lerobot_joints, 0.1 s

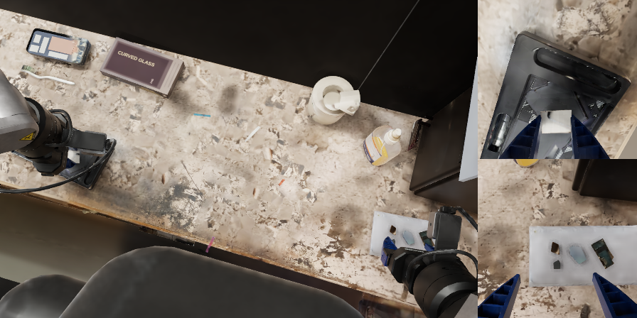R joints 19 -76 16 -139 152 -55 140, 260 -318 102, 45 4 -89, 9 -100 0, 69. L joints -38 85 -71 -105 -108 -50 -51, 265 389 34, 0 0 -100, -97 -26 0, 26. Camera 141 -21 905, 24 7 -97, 27 -96 0
{"right_j1.pos": 19.2, "right_j2.pos": -75.8, "right_j3.pos": 15.8, "right_j4.pos": -138.8, "right_j5.pos": 151.9, "right_j6.pos": -54.5, "right_j7.pos": 140.3, "right_grip.pos": 67, "left_j1.pos": -38.3, "left_j2.pos": 85.1, "left_j3.pos": -70.6, "left_j4.pos": -104.5, "left_j5.pos": -108.1, "left_j6.pos": -50.1, "left_j7.pos": -51.1, "left_grip.pos": 26}

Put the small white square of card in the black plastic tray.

{"right_j1.pos": 19.2, "right_j2.pos": -75.8, "right_j3.pos": 15.8, "right_j4.pos": -138.8, "right_j5.pos": 151.9, "right_j6.pos": -54.5, "right_j7.pos": 140.3, "right_grip.pos": 68, "left_j1.pos": -37.9, "left_j2.pos": 84.1, "left_j3.pos": -71.0, "left_j4.pos": -103.6, "left_j5.pos": -108.8, "left_j6.pos": -49.5, "left_j7.pos": -51.2, "left_grip.pos": 38}
